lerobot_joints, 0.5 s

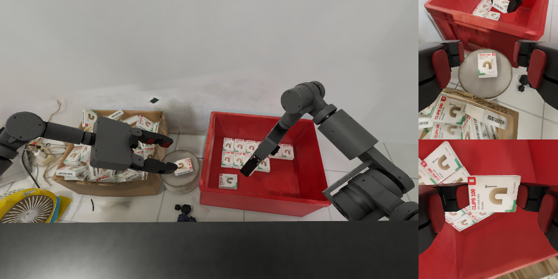R joints 145 -99 52 47 36 -89 -18, 567 -186 142, 1 23 -97, -78 61 14, 59. L joints -105 -61 118 -100 -68 66 52, 550 167 255, 18 -72 -67, -98 -20 -4, 106. Torso joints 45. Base. Camera 138 1 968, 56 0 -83, 0 -100 -1
{"right_j1.pos": 144.9, "right_j2.pos": -98.6, "right_j3.pos": 52.4, "right_j4.pos": 46.5, "right_j5.pos": 36.3, "right_j6.pos": -89.0, "right_j7.pos": -18.2, "right_grip.pos": 56, "left_j1.pos": -104.9, "left_j2.pos": -61.0, "left_j3.pos": 118.1, "left_j4.pos": -100.2, "left_j5.pos": -68.4, "left_j6.pos": 66.3, "left_j7.pos": 51.7, "left_grip.pos": 100, "t1.pos": 45.4, "forward.pos": 0.0, "left.pos": 0.0, "turn_left.pos": 0.0}

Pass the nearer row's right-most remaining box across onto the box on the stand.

{"right_j1.pos": 145.1, "right_j2.pos": -106.0, "right_j3.pos": 64.7, "right_j4.pos": 55.2, "right_j5.pos": 30.1, "right_j6.pos": -98.4, "right_j7.pos": 9.1, "right_grip.pos": 45, "left_j1.pos": -104.9, "left_j2.pos": -61.0, "left_j3.pos": 118.1, "left_j4.pos": -100.2, "left_j5.pos": -68.4, "left_j6.pos": 66.3, "left_j7.pos": 51.7, "left_grip.pos": 100, "t1.pos": 45.4, "forward.pos": 0.0, "left.pos": 0.0, "turn_left.pos": 0.0}
